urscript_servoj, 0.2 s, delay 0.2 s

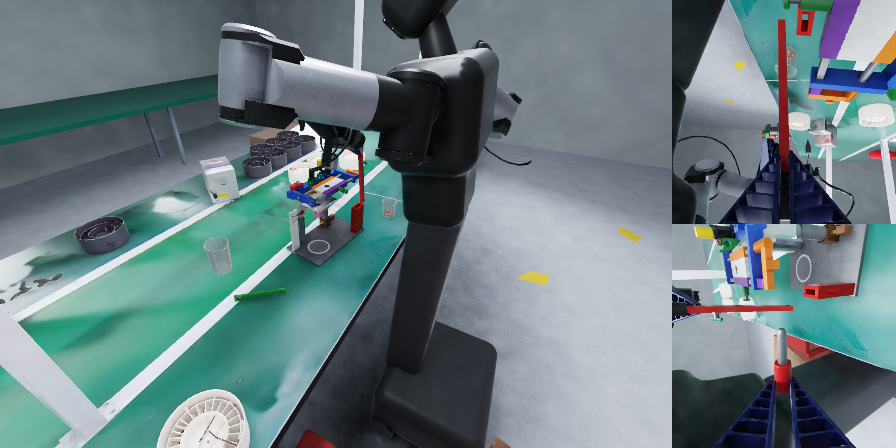R joints 30 -47 -30 -133 -118 87 -75, 142 -183 258, 12 86 -50, -7 -49 -87, 15. L joints -96 75 -84 -133 -55 -35 123, 210 -26 311, -19 -66 -73, 98 -14 -13, 9. Camera -163 769 644, 41 -72 -56, -87 -50 0
servoj([0.5232, -0.8194, -0.5220, -2.3272, -2.0651, 1.5146, -1.3058]) # right
rq_move(219) # right
servoj([-1.6822, 1.3118, -1.4670, -2.3267, -0.9534, -0.6149, 2.1531]) # left
rq_move(232) # left

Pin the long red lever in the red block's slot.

rq_move(255) # right
servoj([-1.6882, 1.2943, -1.5081, -2.3690, -1.1135, -0.5081, 2.0911]) # left
rq_move(255) # left
